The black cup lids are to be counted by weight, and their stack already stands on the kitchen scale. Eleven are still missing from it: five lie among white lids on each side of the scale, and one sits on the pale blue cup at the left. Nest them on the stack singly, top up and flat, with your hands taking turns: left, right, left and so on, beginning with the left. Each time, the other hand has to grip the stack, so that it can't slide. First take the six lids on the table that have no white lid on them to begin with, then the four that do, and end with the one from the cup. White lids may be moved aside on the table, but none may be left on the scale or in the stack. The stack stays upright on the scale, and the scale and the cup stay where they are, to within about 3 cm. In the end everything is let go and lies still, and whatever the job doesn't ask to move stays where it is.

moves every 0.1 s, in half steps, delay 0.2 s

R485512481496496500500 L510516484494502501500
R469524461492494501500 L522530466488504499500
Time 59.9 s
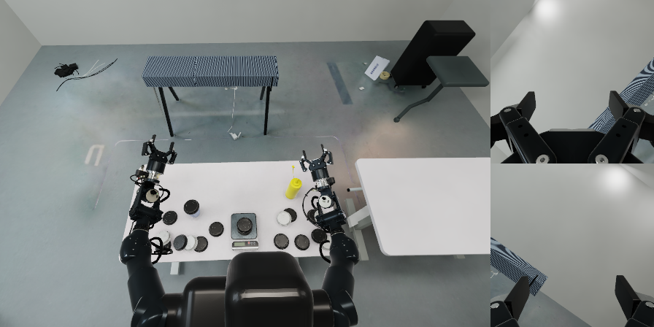C560 R581722401481477595583444502087e595722279 L411703402520469593433427490088e402710280

R464532448487490501500 L525542454482504499500
R463534447486488502500 L524546452478506501500
R462536445486488502500 L526546451480506500500
R476524467489494500500 L513528470488502499500
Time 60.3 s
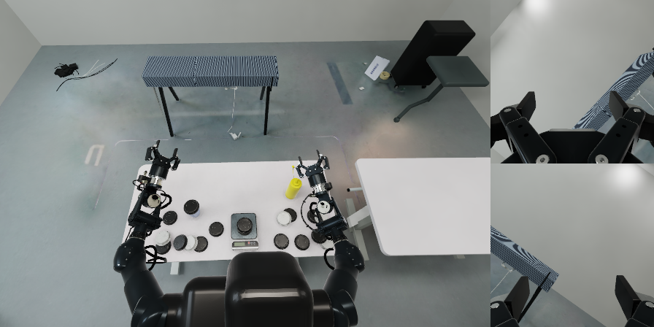C560 R573726392476484596583445512087e600724272 L416710395523480595432427501088e396713273

R476524467489494500500 L515530471487504499500
R469528455487490501500 L522536462482506499500
R461538447486488502500 L527546453478506499500
R475526465489492500500 L516530468485504500500
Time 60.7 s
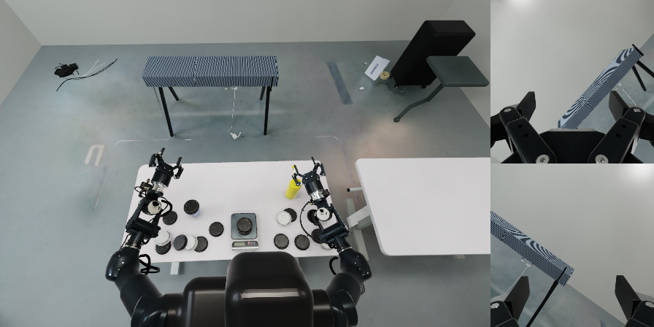C560 R568731385471490595583447520087e604725266 L420715389525489596431428509088e392713267

R474528466489492500500 L516528468487504499500
R469532455487490501500 L522538462482504499500
R460542446486488502500 L527548453478506501500
R475528465489492500500 L516532468487504499500
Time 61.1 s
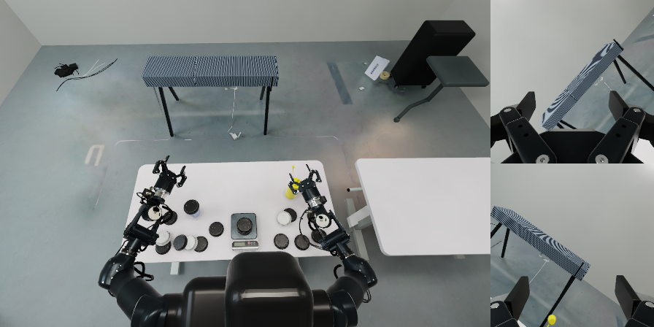C560 R562736377465497594582450529087e607725261 L424722382528500596431430520088e389713261

R475528465489492500500 L516532468487504499500
R468532458487490501500 L524542461480504500500
R461544447484488503500 L530550454478506499500
R475528465489492500500 L519532469487504499500
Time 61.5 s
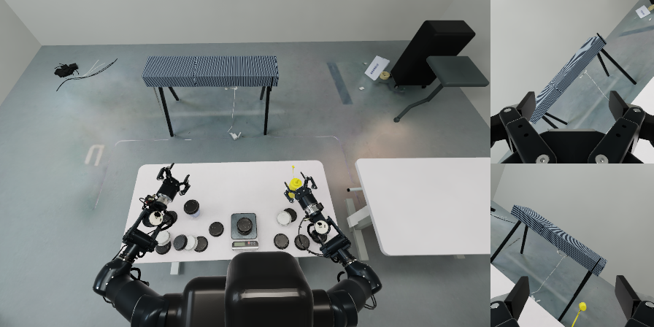C560 R555743367458505590580455540087e609725256 L429730373531513594432434532088e386712257

R475528465489492500500 L517534470487504499500
R468534458487490501500 L522544462480506500500
R461544447484488503500 L527552453476508500500
R477528469490492502500 L515530471487504499500
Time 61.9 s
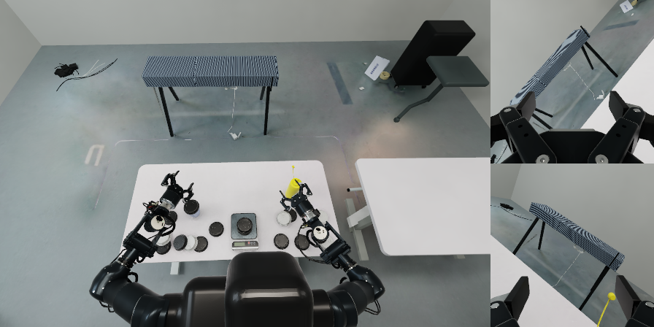C560 R549749359452512587577459549087e610725252 L434738366535524591433439542088e385712254

R477528469489492500500 L517532470487504499500
R470536459487490501500 L524546461480504500500
R464542448486488502500 L530552454478506499500
R464542448486490502500 L530550454478506499500
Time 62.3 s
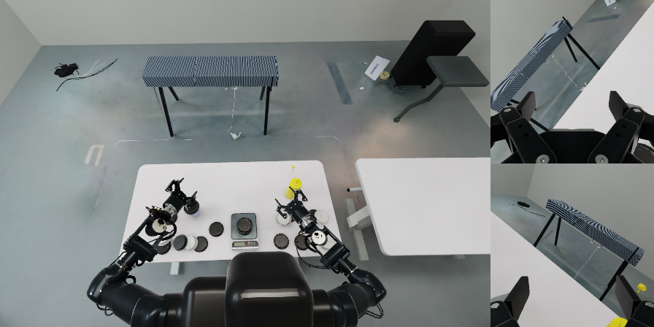C560 R543755351446519582574465557087e611725250 L438746359538535586434445552088e384711252

R462542449485490500500 L527552453478506499500
R462544449484488503500 L530552454478508499500
R461542452484488503500 L530552454477506497500
R463544451486488502500 L530552456477506497500
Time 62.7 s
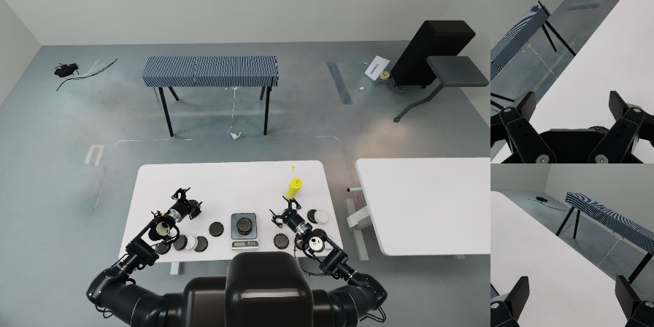C560 R536762342440525576571471565087e611726247 L443755351541547578436454561088e384711252

R463542451486488502500 L532552455477508497500
R463544451486488502500 L530552456478506499500
R463546453484488503500 L529552458479506498500
R463546453484490503500 L531552457479506496500
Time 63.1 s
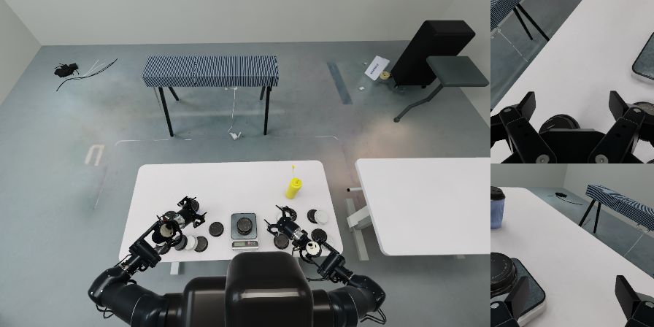C560 R529770332434532568565479573087e610727246 L449766342545558568438465571088e385713252

R465546457486490502500 L528554459477506497500
R462548456486488502500 L529554458478506499500e509504520
R464548459486488502500 L528554461478506499500e510504522
R462548469486490504500 L526554466479506498500
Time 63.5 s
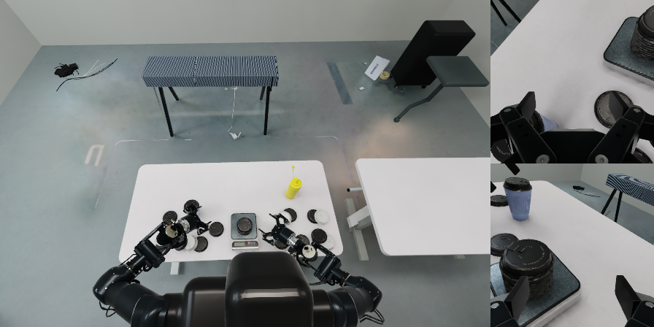C560 R521781322428538558558489580087e607730246 L455778332549569554442480579088e387715254

R462544478488490503500 L524552471479506498500
R466538482490492502500 L523546474482506499500
R473530488492494501500 L519536483487504499500
R478524495494494501500 L515530489490502498500
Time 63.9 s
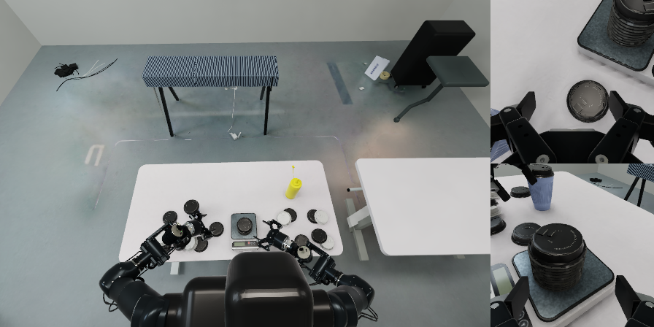C560 R515788317424541550553497584087e604733248 L459787326551575543445491583088e390717257

R483518501496496502500 L511526495493502499500
R486514504496498502500 L510522498e508498518
R487512501 L510518498497502499500e506496517
R489510500498498501500 L504514500
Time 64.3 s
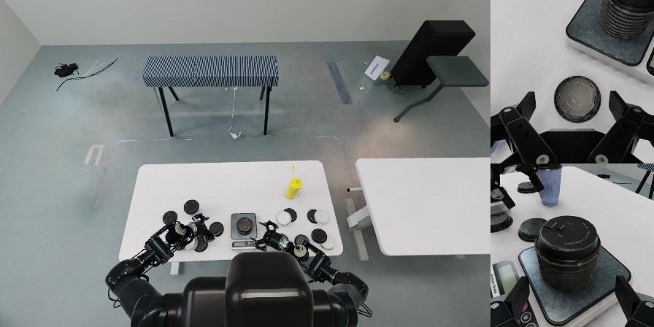C560 R512793316422542546551500586087e600735250 L461794324552577537446497584088e392719260

R489510500497498499500 L504512500496500500500
R489510500497498499500 L507514497
R489510500496498502500 L508514499
R493508499 L507510497497502499500
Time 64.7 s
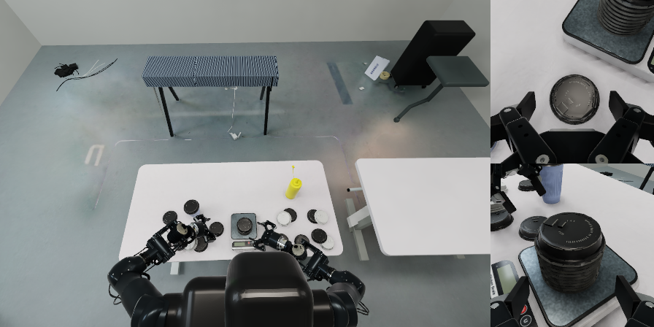C560 R509795317421543544550502587087e598736251 L462797324552578535446499584088e394719262

R496502500 L504504498
hold
hold
hold
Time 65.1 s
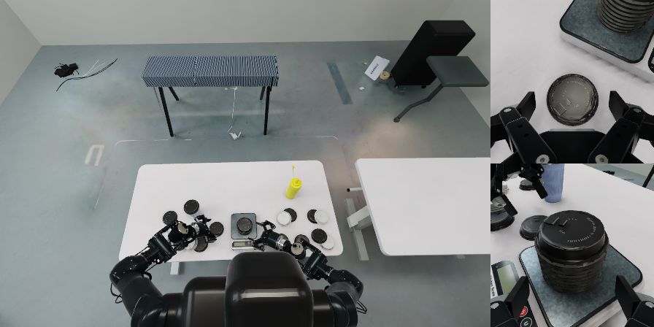C560 R509796317421543543549503587087e597737252 L463798324553578533447500585088e395719263

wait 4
R486502508 L503514503
R471506519 L509528505
R464506523 L511534504
R463506521 L511534504
R468504517 L508530503
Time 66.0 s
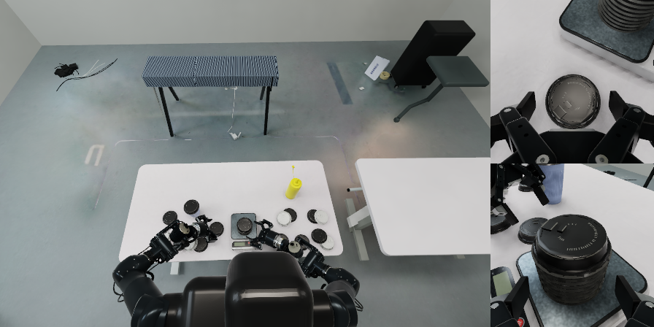C560 R504797320421543543549503587087e594738255 L464802325553578533447500585088e397721264

R474504516 L505526502
R487504510502500499495 L503514501500500500495
R497502503502500499495 L502504499500500500495
R500500500500500500490 L500500500500500500490
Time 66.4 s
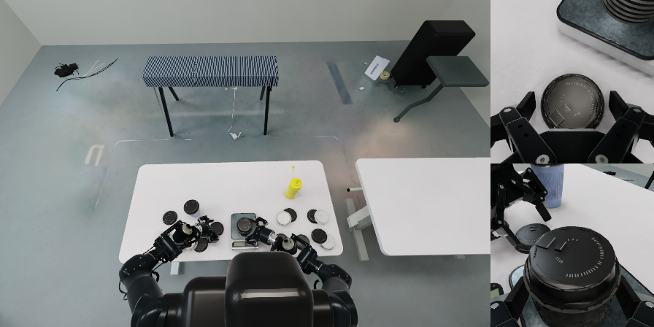C560 R499798322421543543549503587087e589740257 L465807325553578533447500585087e400723265

R500500500500500500490 L500500500501500502490
R500500500500500500495 L500500500501500502490
R500500500499500498495 L502500499500500500490
R500500500499500498495 L500500500500500500490
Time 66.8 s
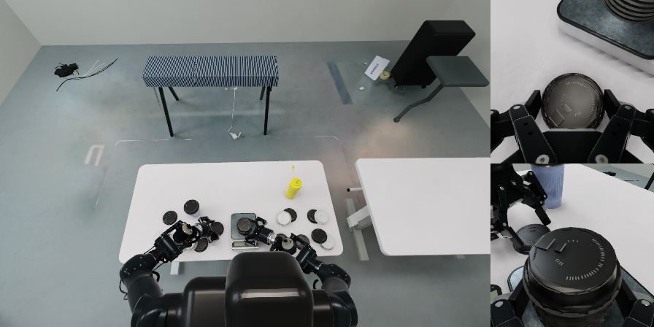C560 R499798322421543543549503587083e589740258 L465807325552578534447499585074e400723265

R503500501500500500505 L500500500500500500490
L500500500500500500490
L500500500500500500495
L500500500500500500495
